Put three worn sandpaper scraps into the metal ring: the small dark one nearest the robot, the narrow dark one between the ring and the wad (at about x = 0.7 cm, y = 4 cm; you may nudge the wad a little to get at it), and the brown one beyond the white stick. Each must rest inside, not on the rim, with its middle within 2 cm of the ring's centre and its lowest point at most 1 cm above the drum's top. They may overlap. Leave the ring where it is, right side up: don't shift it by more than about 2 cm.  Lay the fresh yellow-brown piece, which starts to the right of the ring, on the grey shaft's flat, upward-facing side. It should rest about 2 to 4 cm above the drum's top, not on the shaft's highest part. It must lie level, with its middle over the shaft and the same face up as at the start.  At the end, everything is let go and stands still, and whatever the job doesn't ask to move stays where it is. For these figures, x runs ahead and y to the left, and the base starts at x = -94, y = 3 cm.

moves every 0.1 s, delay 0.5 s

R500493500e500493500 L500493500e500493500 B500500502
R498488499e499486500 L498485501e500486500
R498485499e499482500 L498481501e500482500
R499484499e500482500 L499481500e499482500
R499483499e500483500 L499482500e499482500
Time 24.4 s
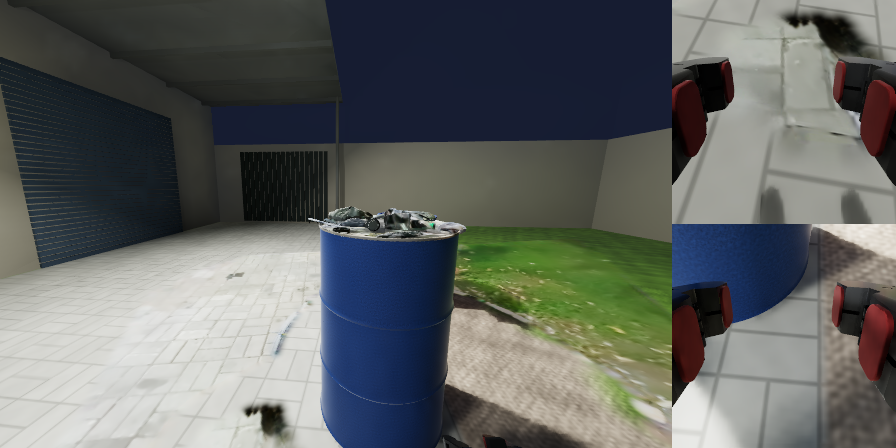C509 R602693396503567574600498498106e608636247 L392711398500567574600498502106e387638247 E500510

R499484499e500483500 L499481501e500482500
R499484499e499482500 L499481500e500482500
R499484499e499482500 L499482500e500482500
R499484499e500483500 L499482501e500483500
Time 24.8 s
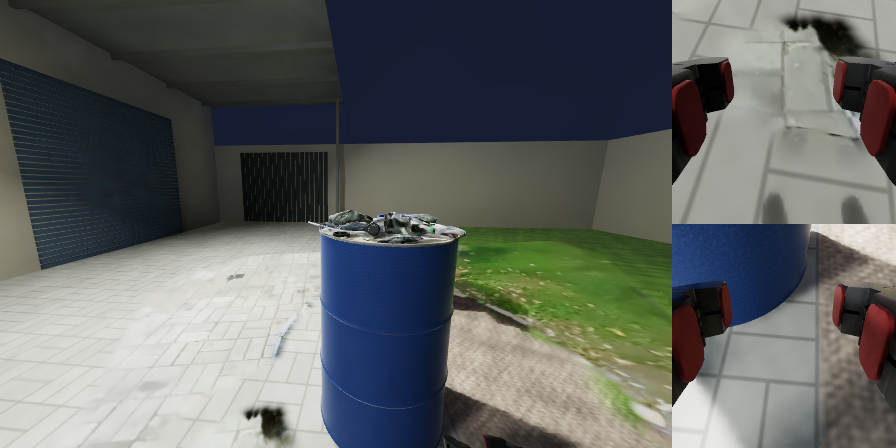C509 R603696398502567574600498499106e611639249 L393715397499567574600499503106e390641246 E500510

R499484499e500483500 L499482501e500483500
R499484499e499482500 L499482500e500482500
R499484499e499482500 L499481500e500482500
R498484499e500482500 L498481501e499482500
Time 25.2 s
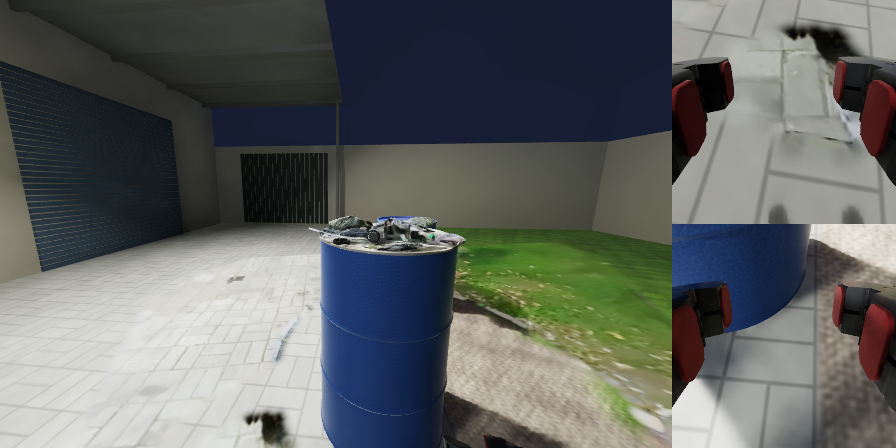C509 R605696399503567574600498499106e612640250 L395715400499567574600498503106e391642249 E500510

R498484499e500482500 L499482501e499482500
R499484499e500483500 L499482500e500482500
R499484499e499483500 L498482500e500483500
R499484499e499483500 L499482500e500482500
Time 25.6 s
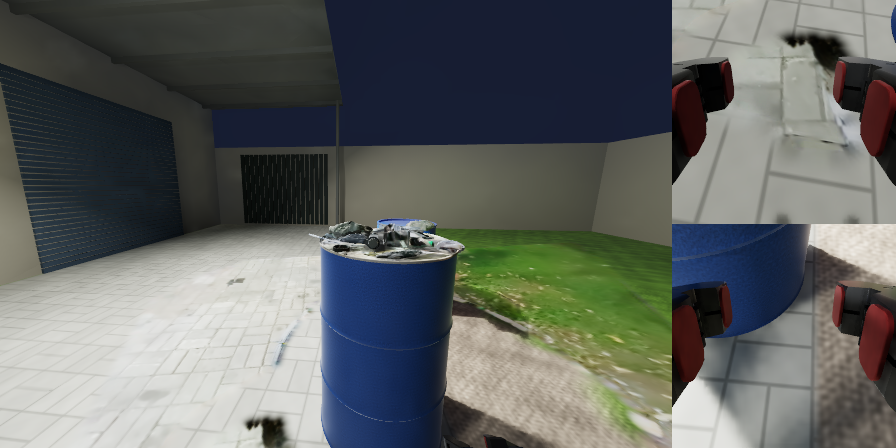C509 R605693394504567574600498497106e610637245 L395712398500567574600498501106e389639247 E500510

R499484499e500482500 L499481501e500482500
R499484499e500482500 L499481501e500482501
R499484499e499483500 L499481500e500482500
R499484500e499483500 L499482500e500483500
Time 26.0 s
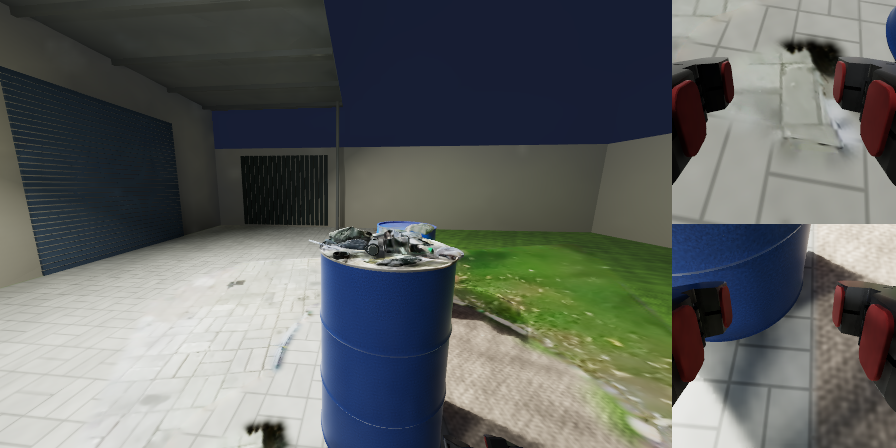C509 R607694400502567574600498499106e615638251 L397713399499567574600498503106e394640248 E500510

R499484499e500482500 L499482501e500482500
R498484499e500482500 L498481501e499482500
R499484499e500483500 L498481500e499482500
R499484499e499483500 L499482500e500483500
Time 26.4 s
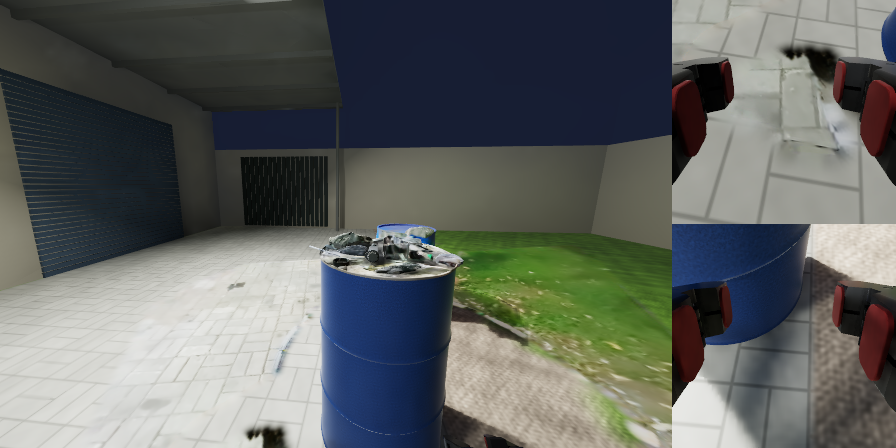C510 R606698398503567574600498498106e612642249 L395717399499567574600498503106e391644248 E500510

R499484499e499482500 L499482501e500482501
R499484499e500482500 L499482501e500482500
R498484499e500482500 L499481500e500482500
R499484499e499483500 L499481500e500483500
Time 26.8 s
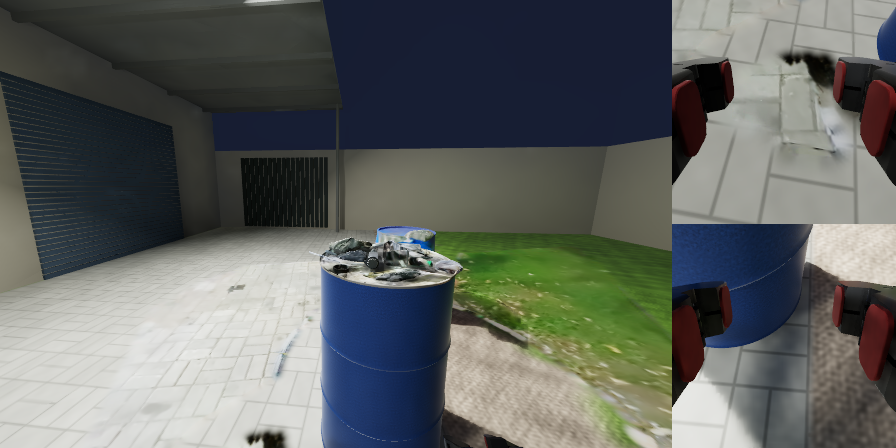C509 R606696401502567574600498499106e613639252 L395715400499567574600498503106e392641249 E500510

R499484499e499483500 L499482500e500482500
R499484499e500482500 L499482500e499482500
R499484500e500482500 L499481501e499482501
R499485499e500483500 L498482501e500482501
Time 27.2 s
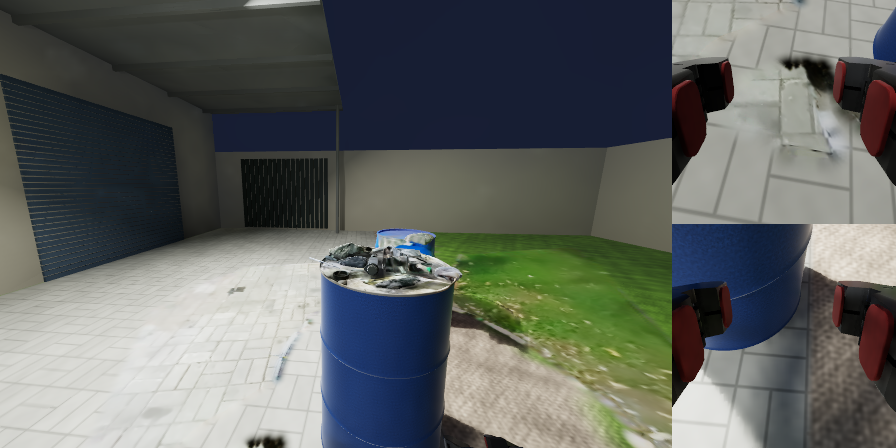C509 R602700400502567574600498499106e609643252 L391718401499567574600498503106e388645249 E500510

R498484499e499483500 L499482501e500483500
R498484499e499483500 L499482500e500482500
R499484499e500482500 L499481500e500482500
R499484499e500482500 L499481500e500482500
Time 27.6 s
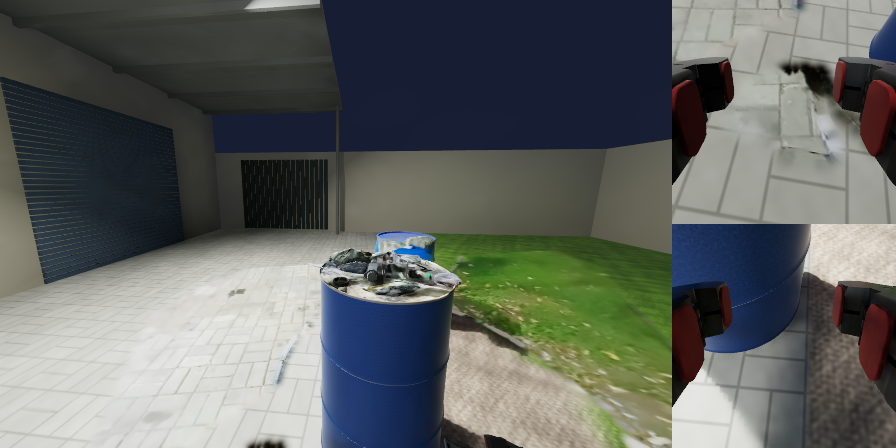C510 R604697398502567575600498499106e612641249 L394716397499567574600498503106e391643246 E500510

R499484499e499482500 L499482501e500482500
R499483499e499483500 L499482501e500482501
R499484499e500483500 L499481500e499483500
R499485499e500482500 L498481500e499482500
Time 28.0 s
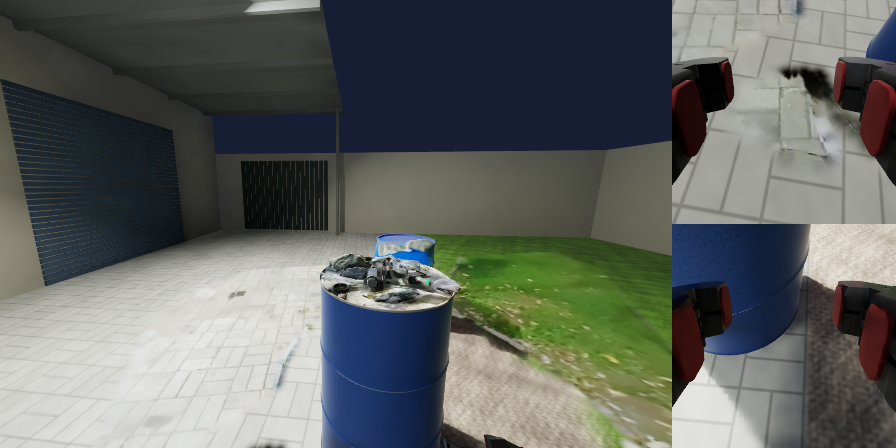C510 R606697398502567574600498499106e614641249 L396716397499567574600498503106e394642246 E500510

R499484499e500482500 L498482501e500482500
R499484499e499482500 L499482501e500482501
R499484499e499483500 L499481501e500483500
R499484499e500483500 L499481500e500483500
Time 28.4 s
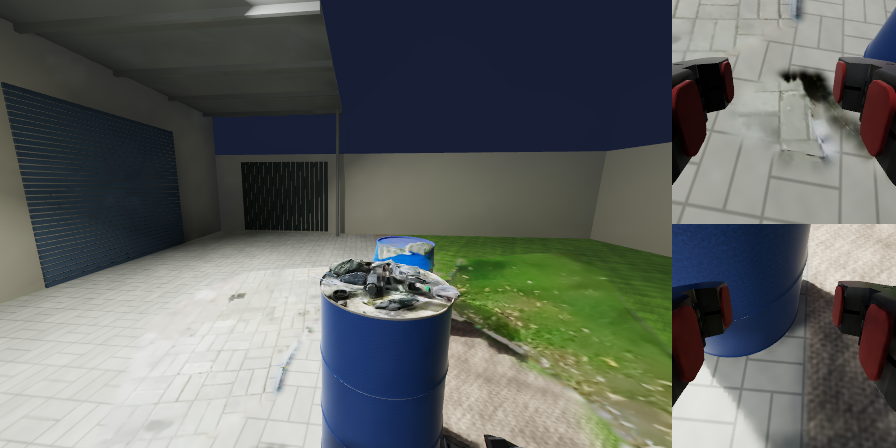C509 R605695397502567574600498499106e612639248 L395714397499567574600498503106e391640245 E500510

R499484499e500482500 L499482500e500482500
R499484499e499482500 L499482500e500482500
R499483500e499482500 L499481501e500482500
R498484499e500482500 L499481501e499482501
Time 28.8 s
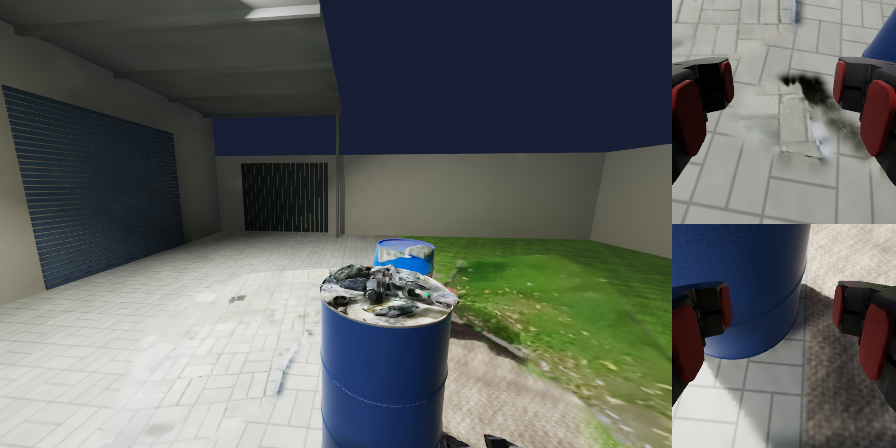C509 R606702400502567575600498499106e614645251 L396721399499567574600498503106e393647248 E500510

R498484499e500483500 L498481500e499482500
R499484499e500483500 L498482500e500483500
R499484499e499483500 L499482501e500482500
R499484499e499482500 L499482501e500482501
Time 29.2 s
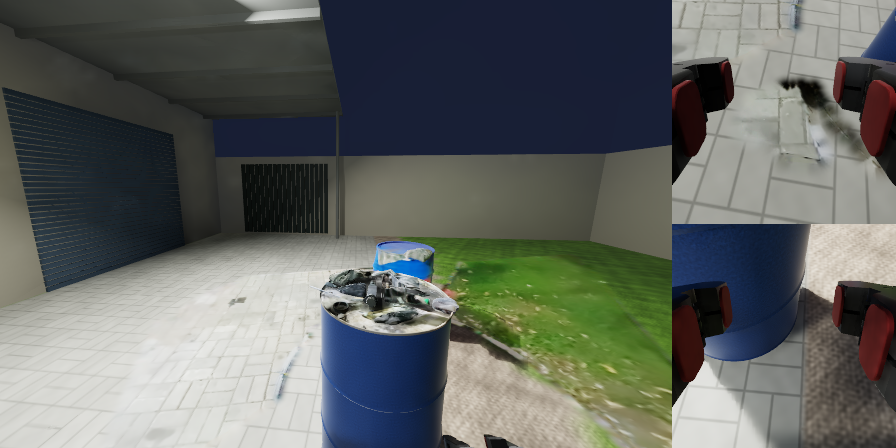C511 R606696395502567575600498499106e614639246 L396714394499567574600498503106e393641243 E500510

R499484499e500482500 L499482500e500482500
R499484499e500482500 L499482500e500482500
R499484499e500483500 L499481500e500483500
R499484500e499483500 L499481501e500483500
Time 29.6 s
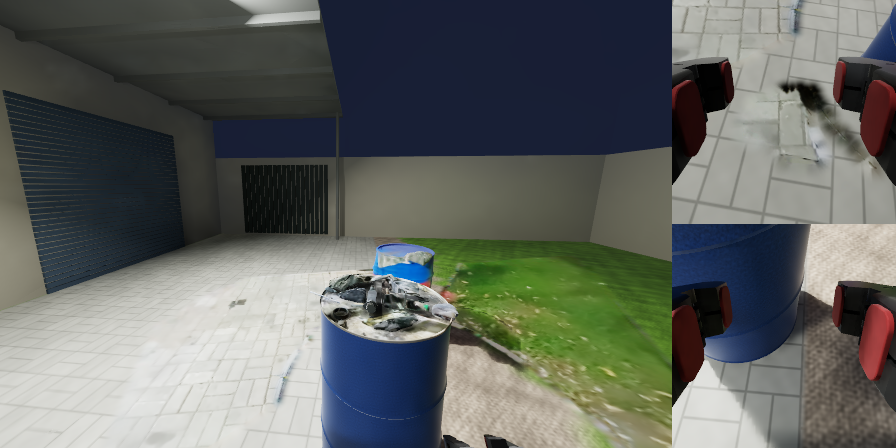C509 R605698397503567575600498498106e611642248 L394717398499567574600498503106e390643247 E500510

R499490500e499488500 L499488501e499488501
R499497499e500495500 L499495500e499495500
R499501499e500498499 L499499500e500498500
R498501499e499499499 L499498501e500498500
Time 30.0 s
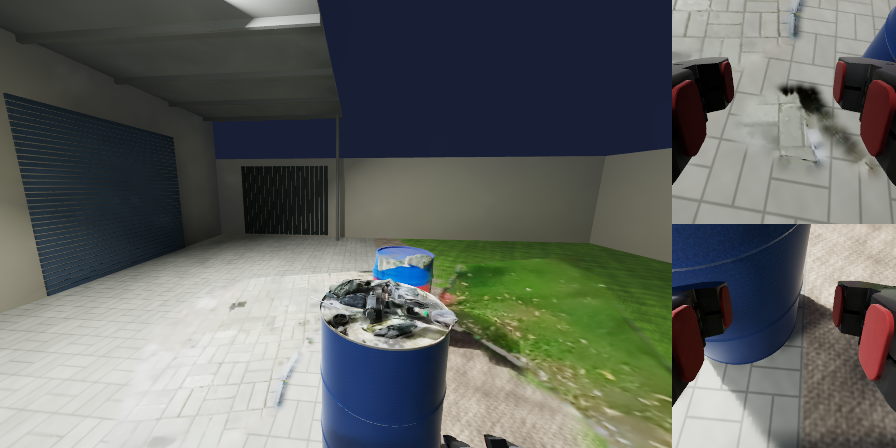C509 R610695397502567575600498499106e617639249 L400714398499567574600498503106e397641246 E500510

R498501499e499499499 L498498501e500498500
R499501499e500498499 L498499500e500498500
hold
hold
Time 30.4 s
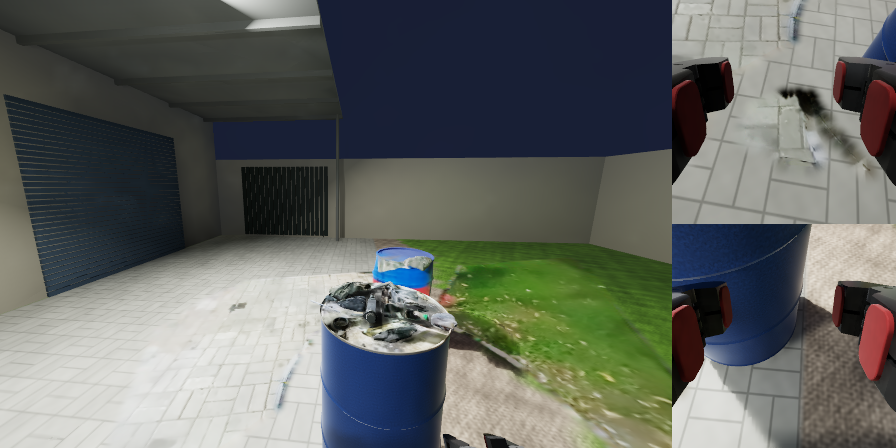C509 R606698398502566575600498499106e614642249 L396717398499567575600498503106e393644247 E500510

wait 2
L503482504500501500500
L505465507500502500500
L507449510500503500500
L509438513500504500500
L510434513500504500500
L510434514500504500500
L509435513500504501500
L509434513500504501500
L509434513500504500500
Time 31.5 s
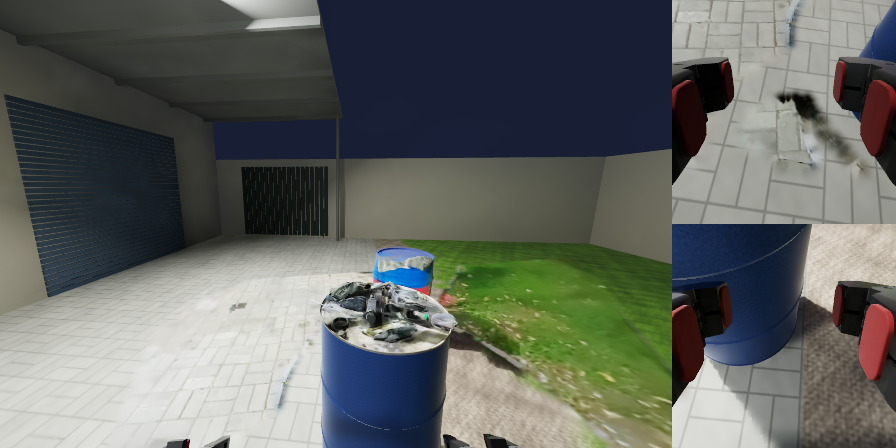C509 R606698398502566575600498499106e614642249 L398700400501567574600498500106e390643252 E500510

L510433513500504500500
L510433513500504500500
L510432514501504500500
L510432514501504500500
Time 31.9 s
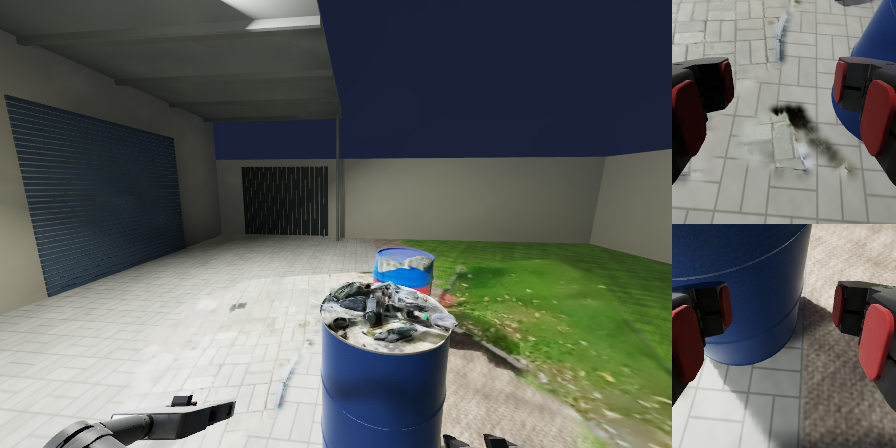C509 R606698398502567575600498499106e614642249 L403672406505567574600499494106e386637270 E500510

L509433513500504500500e508451544
L507446510500503501500e509459533
L507459508501503500500
L504481504
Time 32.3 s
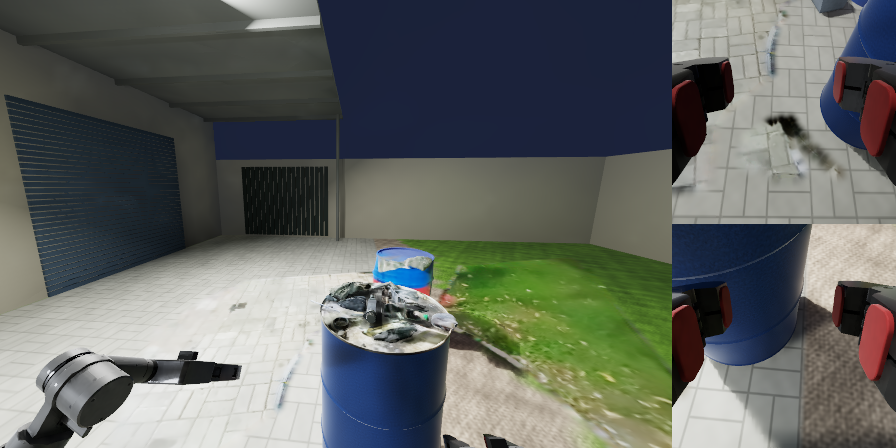C509 R606698398502567575600498499106e614642249 L407644412510567574599499487106e384624291 E500510

L501495501
hold
hold
hold
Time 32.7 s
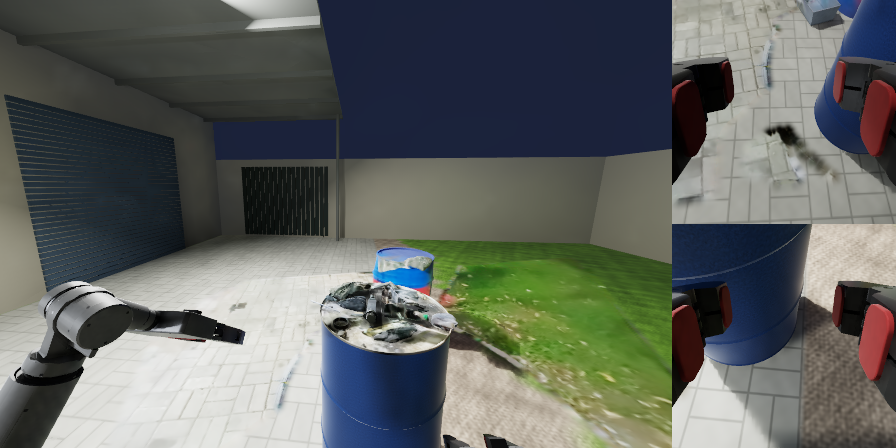C509 R606698398502567575600498499106e614642249 L411618417513567573598500482106e386607307 E500510

B503499494
B505498489
B508497484
B510496481
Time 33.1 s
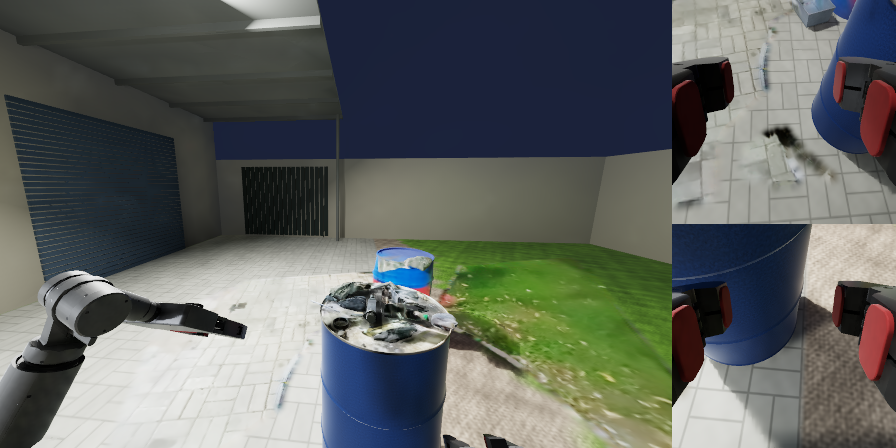C509 R606698398502567575600498499106e614642248 L411616418514566574598500481106e387605309 E500510

B511495479
B512495478
B512495477
B512495477
B511495477
B511495477
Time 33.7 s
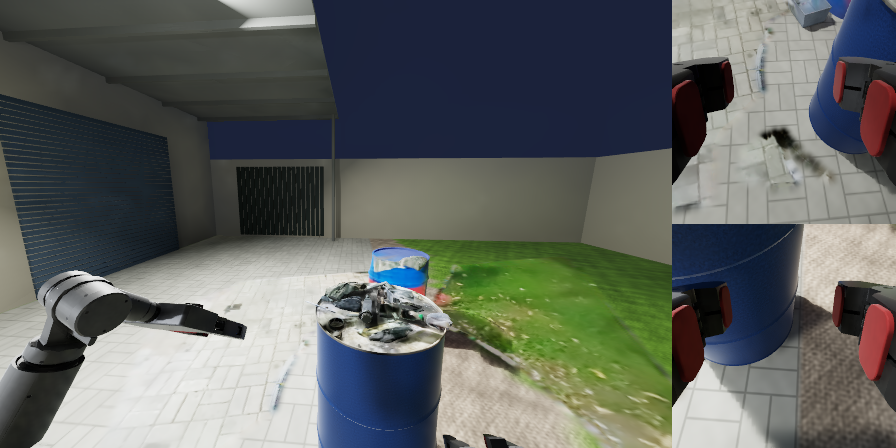C509 R606696400501567575600498500106e615640251 L410614418513566574598500482106e387602308 E500510

B511496477
B512496477
B512496477
B512495477
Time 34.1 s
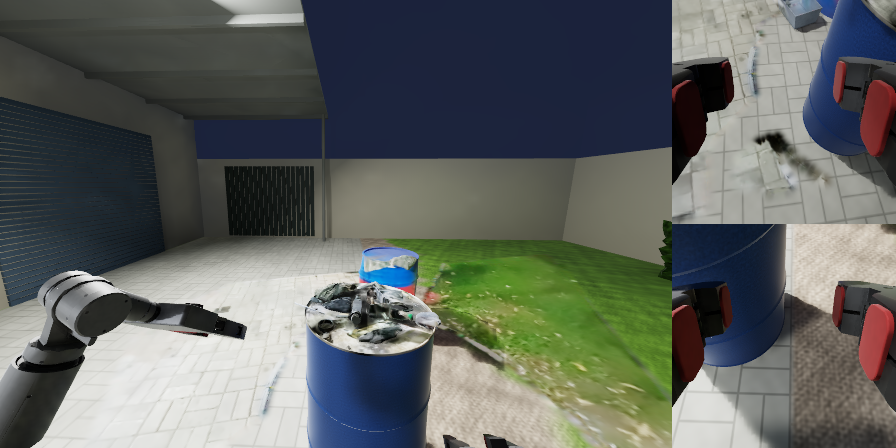C509 R606700395503567575600498498106e611644246 L411618418515566573598500480106e384607309 E500510

B512495477
B511495477
B511495477
B511496478
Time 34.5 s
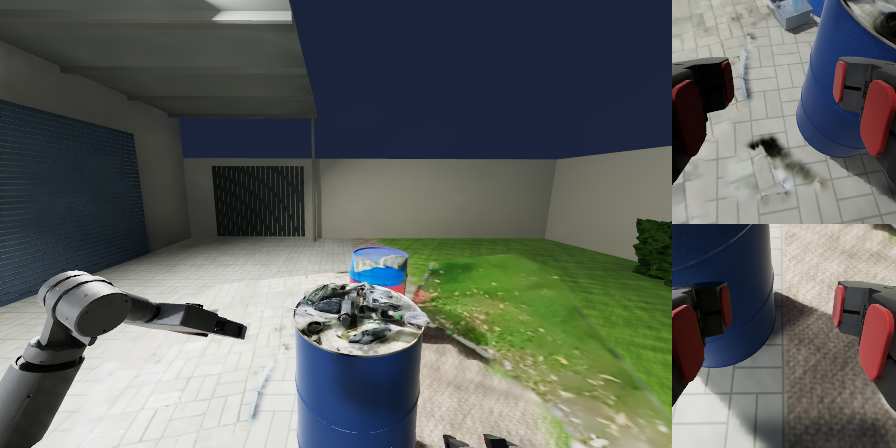C510 R609697394503567575600498498106e614641245 L414616417515566573598500480106e387604308 E500510

B512496477
B512496477
B512495477
B512495477
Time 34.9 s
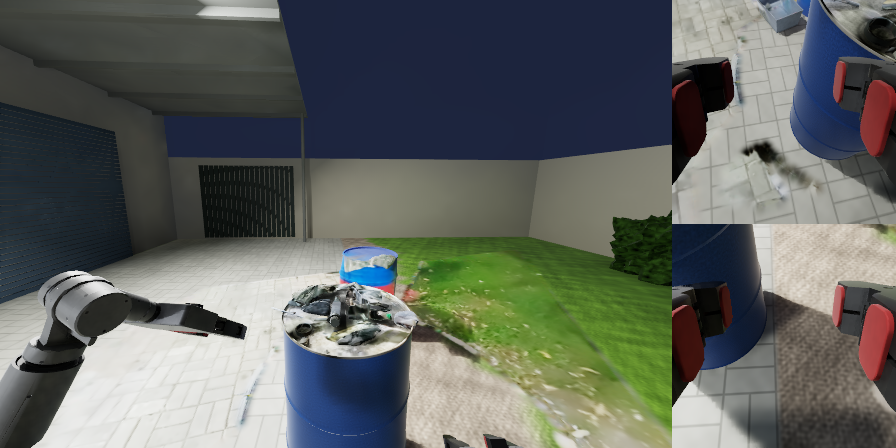C510 R605696395502567575600498500106e613640246 L409615414514566574598500482106e385603305 E500510

B512495478
B512496478
B511496478
B511496477
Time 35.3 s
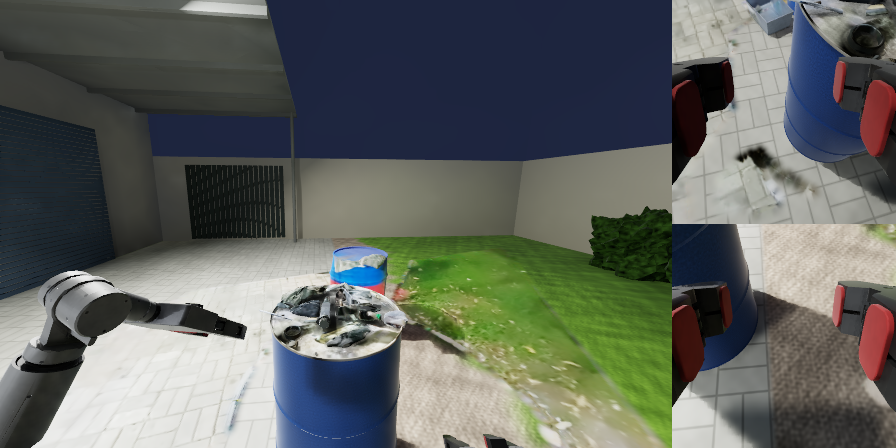C510 R605699399502567575600498500106e613643250 L409617418514566574598500482106e385605309 E500510

B511496477
B512495477
B512495477
B512495477
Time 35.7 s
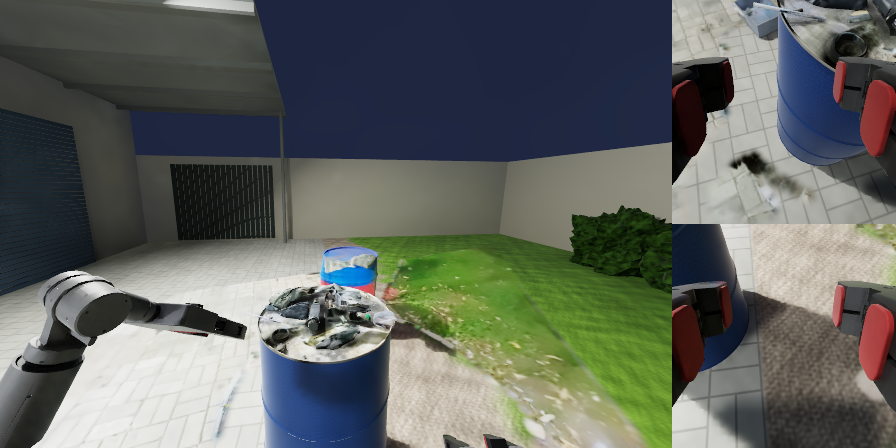C509 R604698401503567575600498498106e610642252 L409616423515566573598500480106e383604314 E500510

B512496477
B512496477
B512496477
B511496477
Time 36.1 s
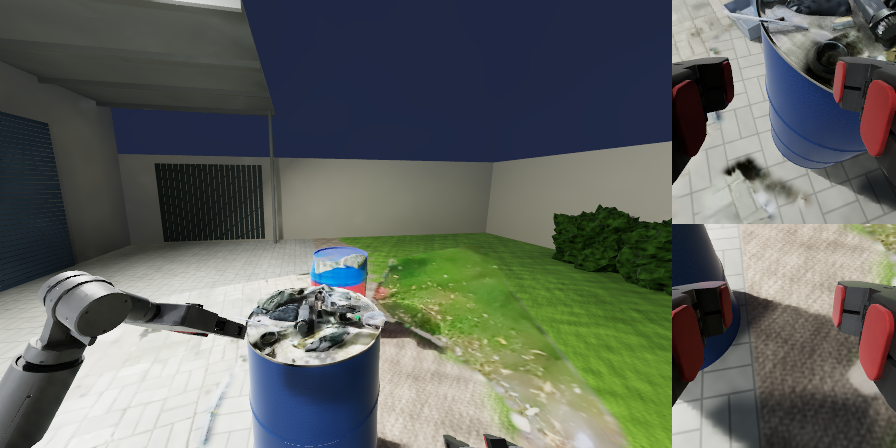C509 R605699396503567575600498498106e611643247 L410617418515566573598500480106e384605309 E500510

B511496477
B511496477
B512496477
B512496477
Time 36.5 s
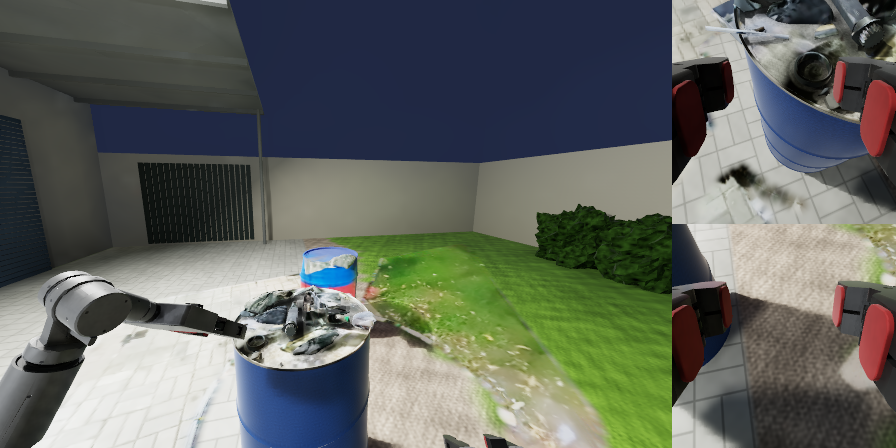C510 R607698401502567575600498499106e615642252 L412616421514566574598500481106e387605312 E500510

B512496478
B512496478
B512496478
B512496477
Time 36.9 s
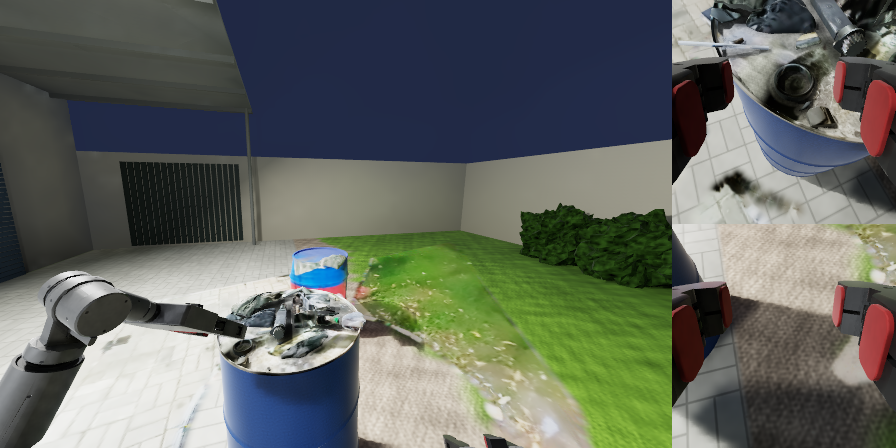C510 R608699397503567575600498498106e614643248 L412617418515566573598500481106e387605309 E500510

B512496477
B511495477
B509497483
B506498488
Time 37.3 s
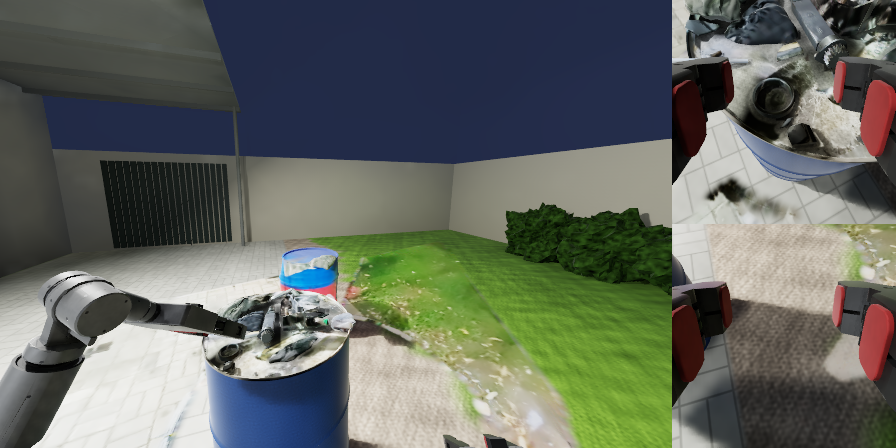C510 R602701395503567575600498498106e608645246 L407619417515566573598500481106e381608308 E500510

B504499493
hold
hold
hold
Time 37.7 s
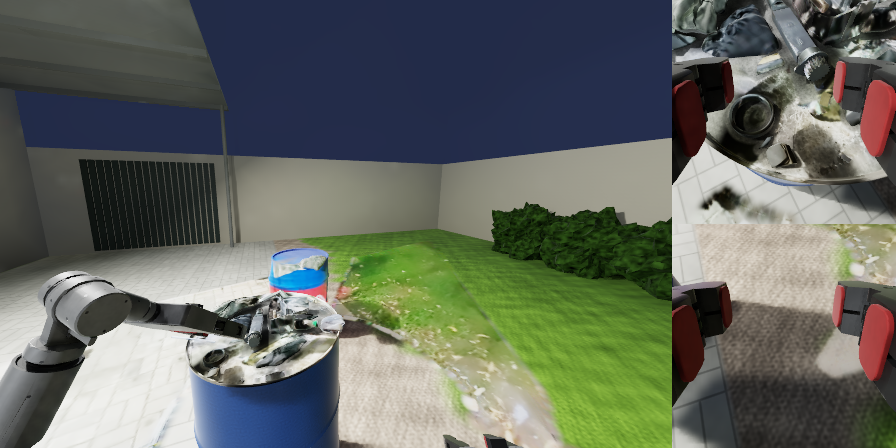C509 R609696397504567575600498497106e613640248 L414614421516566573598500479106e386602312 E500510

hold
hold
E590616
E590616
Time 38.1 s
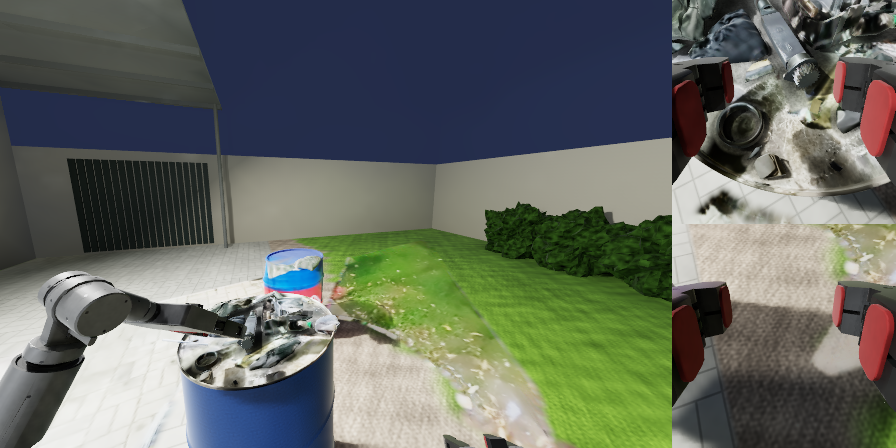C510 R603698397502567575600498500106e612642249 L408616416514566574598500482106e384604307 E501511

E543570
E508517
hold
hold
L504504505501500505500
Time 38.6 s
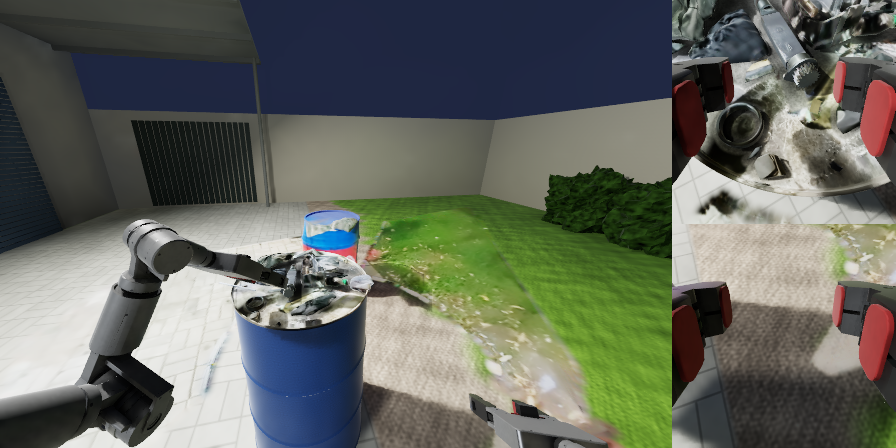C519 R627696376514567573598498483106e610640228 L438615427526566570594500466106e395603324 E511523

L508509509502500509500
L511514514502500512500
L514516517503501515500
L512513515503501512500
L509510511502500509500
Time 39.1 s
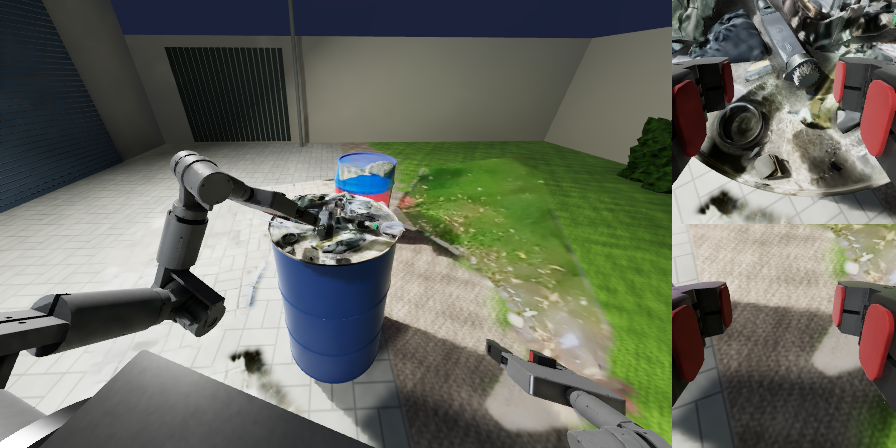C532 R650689351525567570595498469106e611633207 L469608430535567566588501452106e413595334 E518533

L504504505501500505500
L500499502
hold
hold
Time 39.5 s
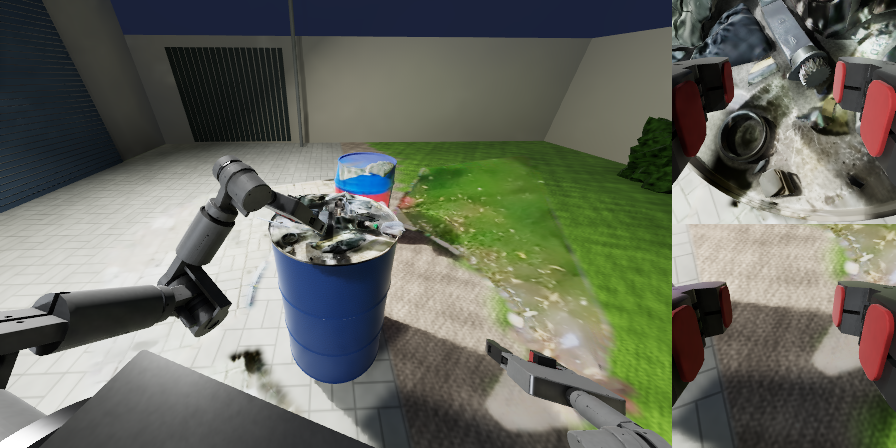C532 R650689351525567570595498468106e611633207 L475615436523570567585519452106e418592335 E518533

hold
L493512499
L487524499
L491524499
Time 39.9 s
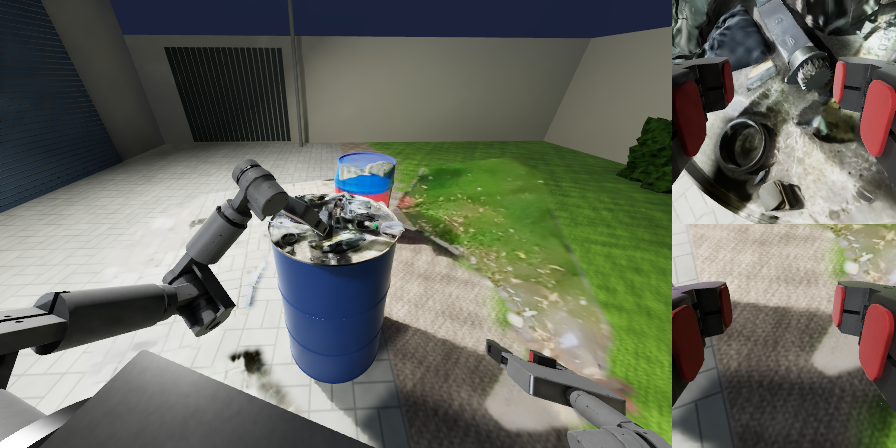C532 R650689351525567570595498469106e611633207 L476616438518571568584525452106e420591336 E518533

L496519500
L500510500
L500506500
L500504500
L500504499
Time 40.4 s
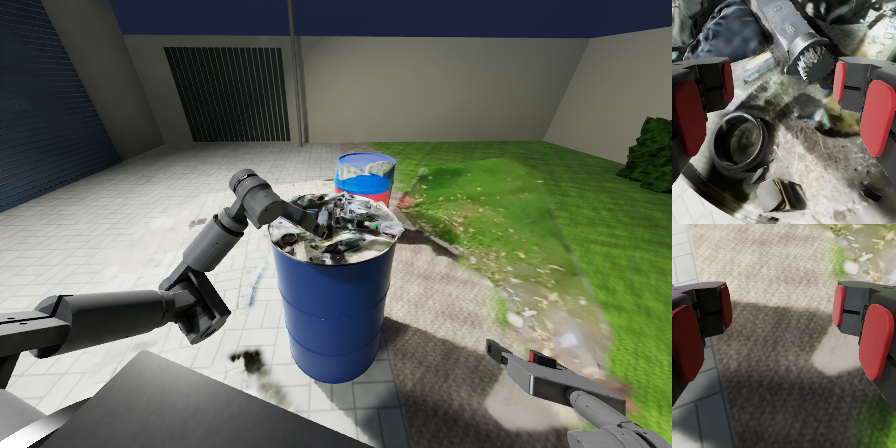C532 R650689351525567570595498469106e611633207 L474623437519571568584525452106e417595334 E518533

L498503498500496500500
L495501497501493500500
L493501494502490500500
L492502493503487499500
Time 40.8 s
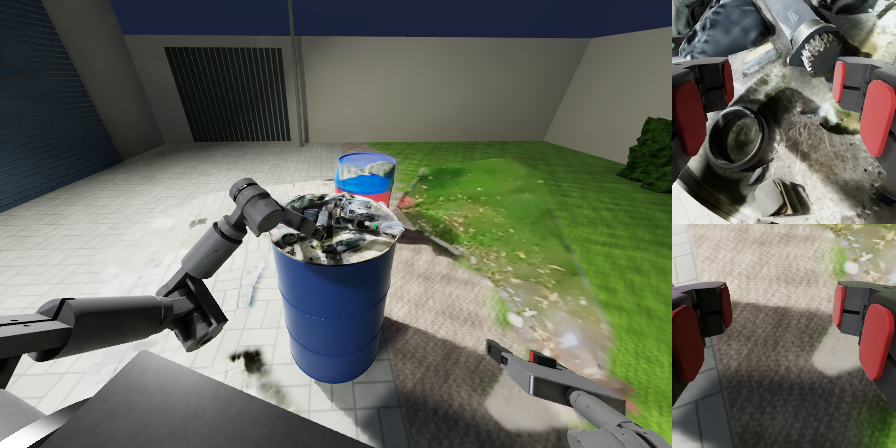C532 R650689351525567570595498469106e611633207 L474625438519570569585524452106e416598332 E518533

L492501493505487499500
L492501492506488499500
L492501491508489499500
L492501491509489500500
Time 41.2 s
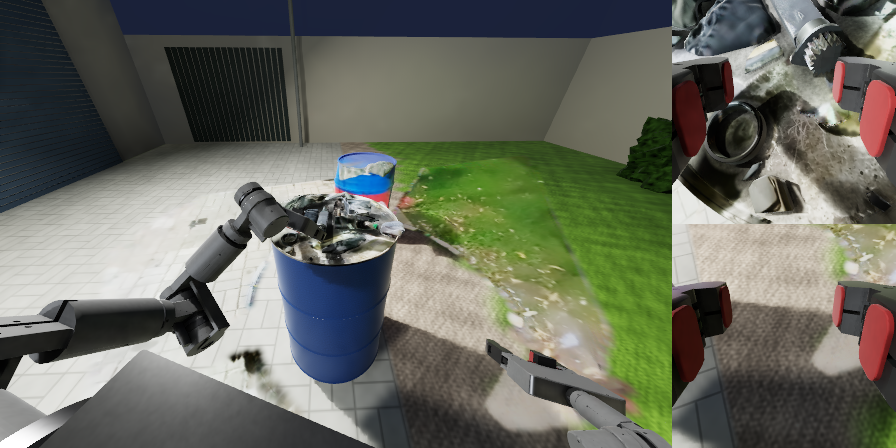C532 R650689351525567570595498469106e611633207 L472625437513568572590523462106e419600330 E518533

L493502491511488500500
L494502491513489500500
L496502494507494501500
L497500498
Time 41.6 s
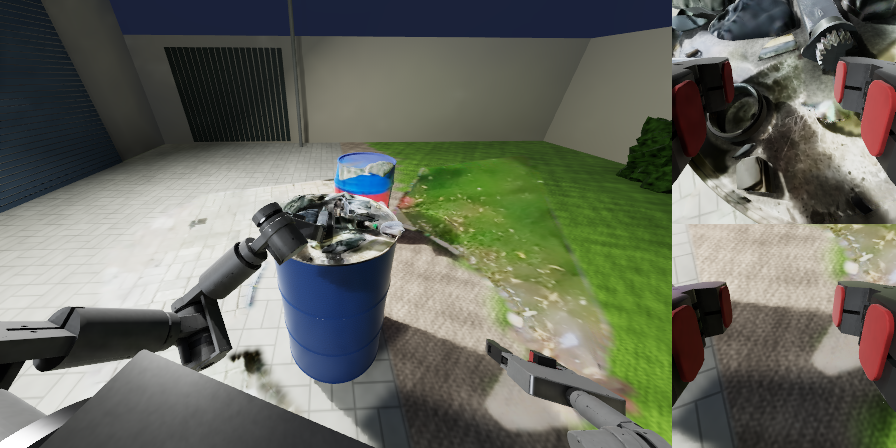C532 R650689351525567570595498468106e611633207 L470625434501561580596523482106e425606325 E518533

L499494498
L499489497
L510493500506509495500
L520497503512517490500
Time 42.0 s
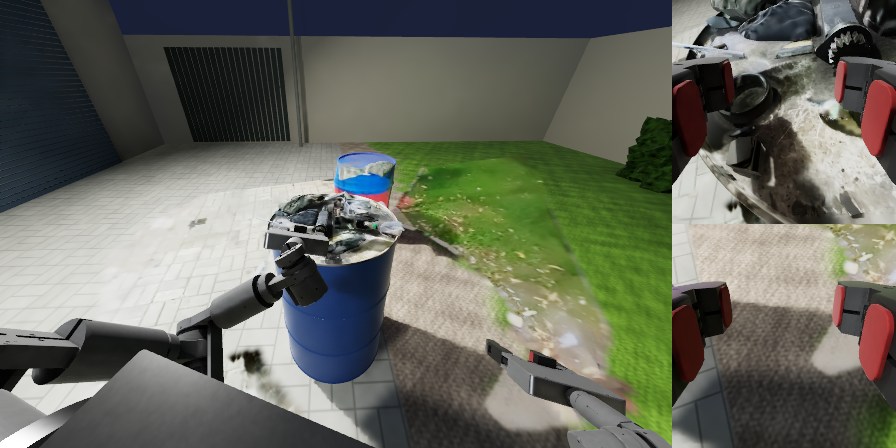C532 R650689351525567570595498469106e611633207 L468626431490549587598522499106e427612319 E518533

L522500502513519490500
L522502502513518490500
L523500502513519489500
L522501502513519489500
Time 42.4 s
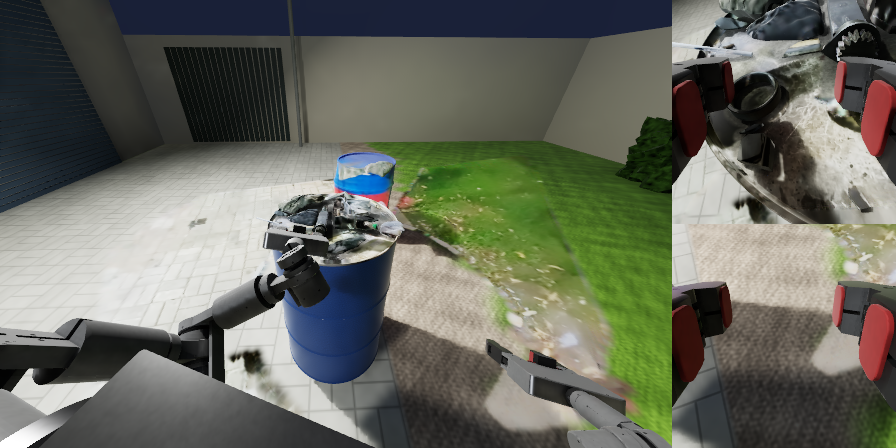C532 R650689351525567570595498468106e611633207 L468624430491547588597523497106e425613317 E518533

L512502500508511495500
L504501498502503500500
hold
hold
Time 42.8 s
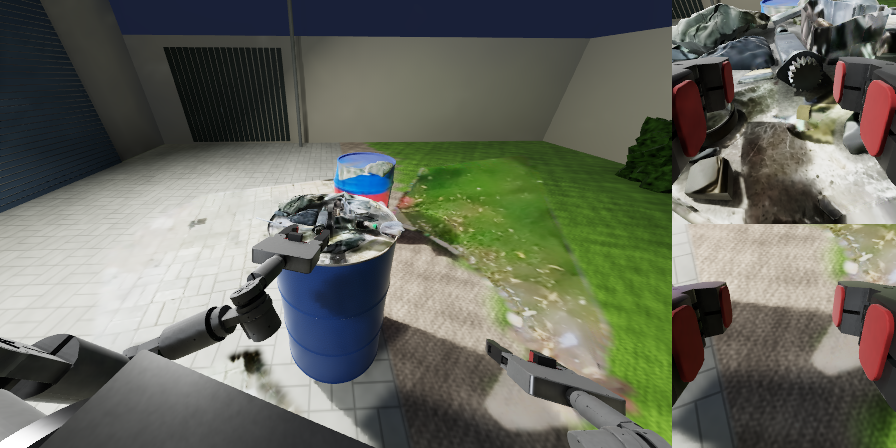C532 R650689351525567570595498469106e611633207 L478623431523528593596509474106e398623308 E518533

hold
hold
L488496503494496508500
L475492505488492516500
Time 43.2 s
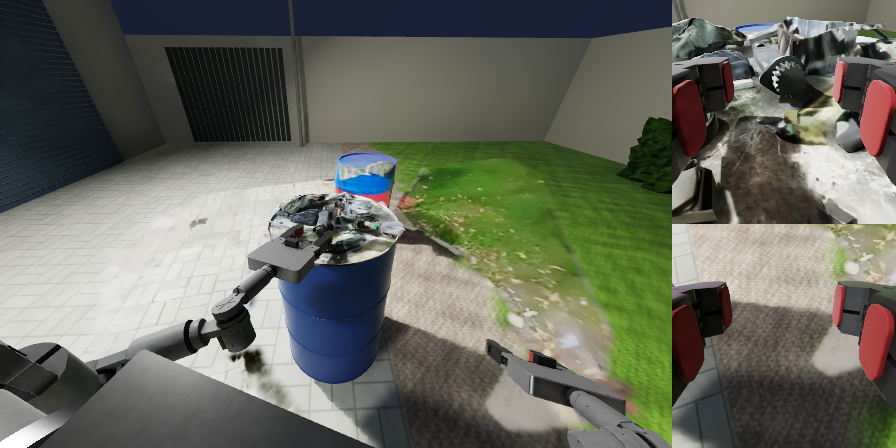C532 R650689351525567570595498469106e611633207 L481624432536518592593505463106e382623302 E518533

L470489506486490518500
L472488506485490518500
L486499502491495509500
L498508500
L501516499
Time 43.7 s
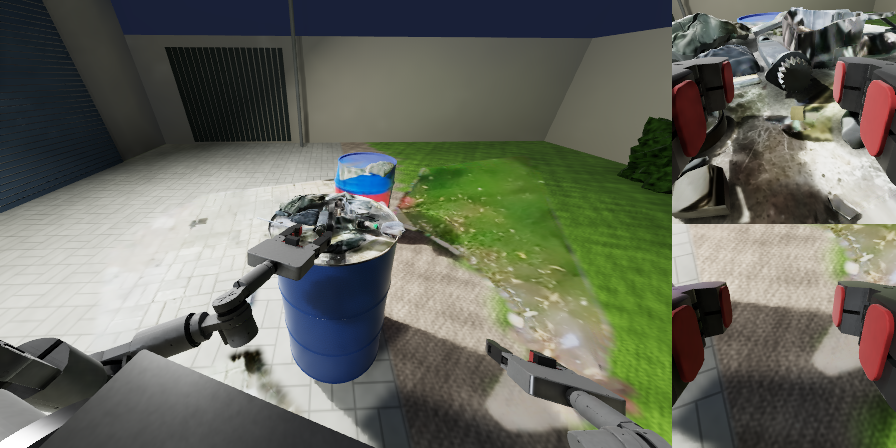C532 R650689351525567570595498468106e611633207 L478623433530527592593511466106e386620308 E518533

L500515500e500510489
L500510500e502509491
L500506500
L500504500
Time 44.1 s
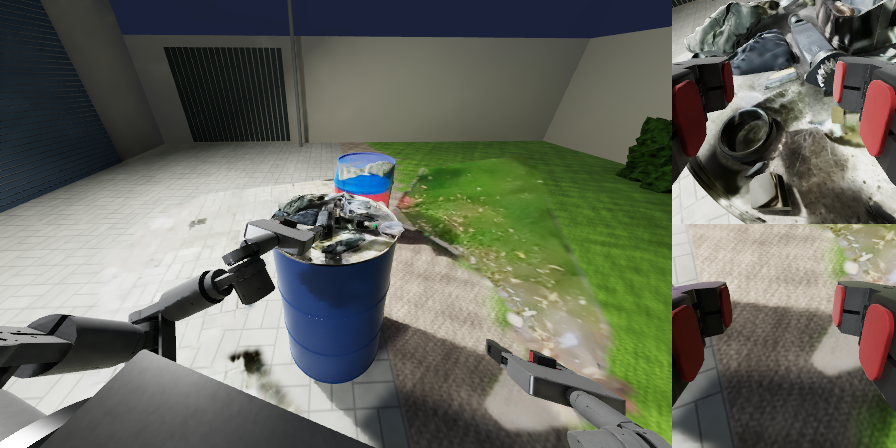C532 R650689351525567570595498469106e611633207 L469620435515544588593524473106e399611323 E518533

L500504500
L497503499500499501500
L494501499
L491500499500498501500
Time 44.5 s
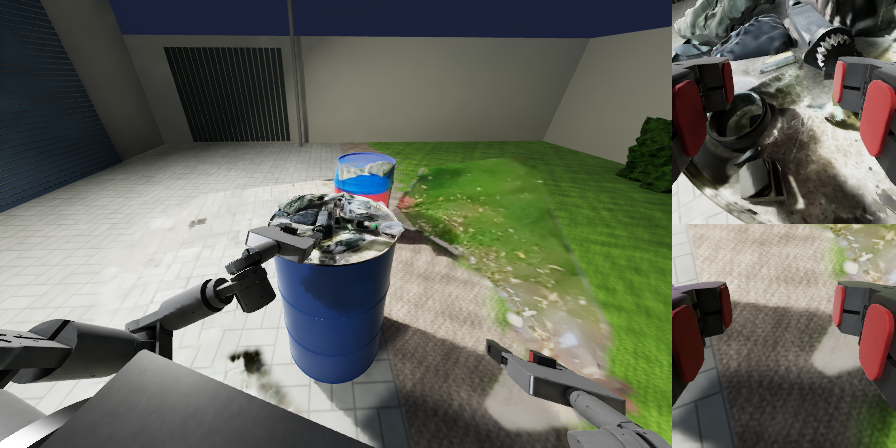C532 R650689351525567570595498469106e611633207 L469626435515544588593524473106e398614320 E518533

L489501499500496500500e505504496
L492500500e505504496
L498500500
L500494499
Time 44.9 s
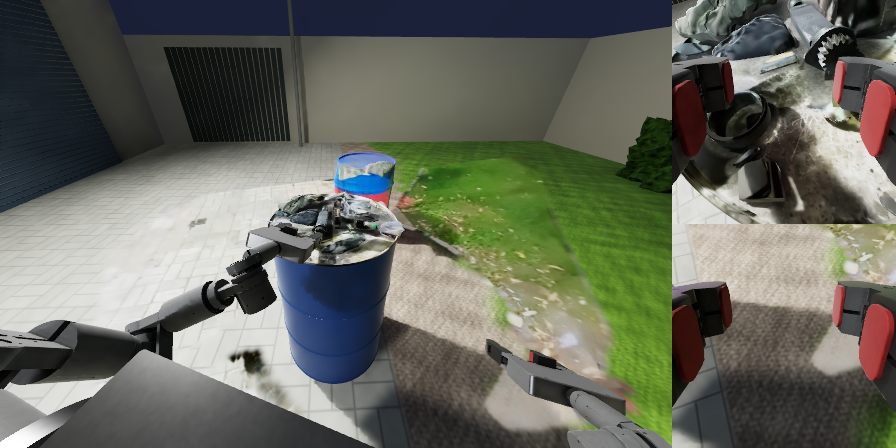C532 R650689351525567570595498469106e611633207 L469626435514544589594523474106e399615319 E518533

L499489497
L514492495506506493500
L530496494513511485500
L535500492515513483500
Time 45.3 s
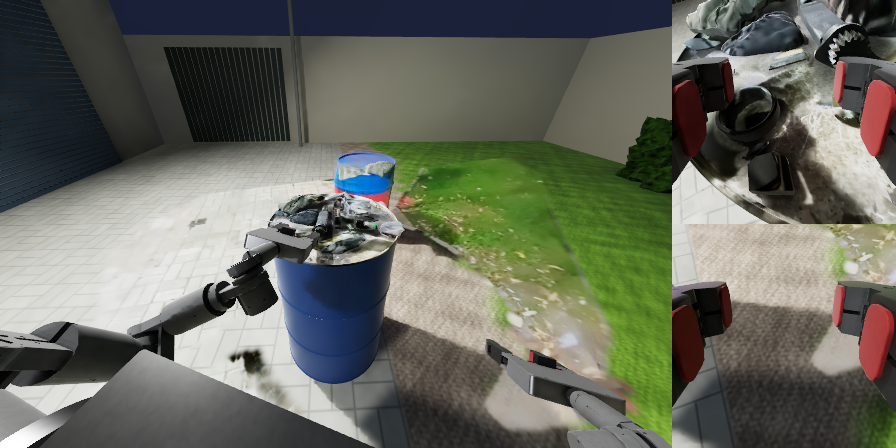C532 R650689351525567570595498469106e611633207 L466626434511544589595523477106e399616318 E518533

L535501491514513483500
L520500494508508491500
L506502496502502498500
hold
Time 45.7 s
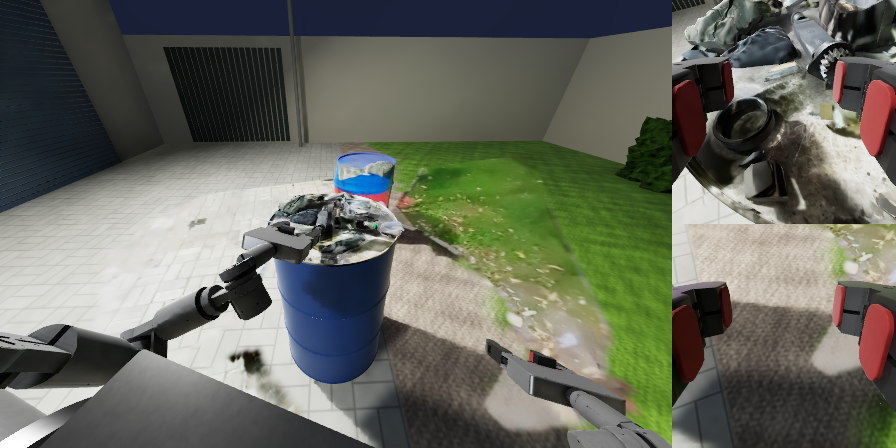C532 R650689351525567570595498469106e611633207 L470623433519537591595517473106e395618314 E518533

hold
hold
hold
L496500503500497500460
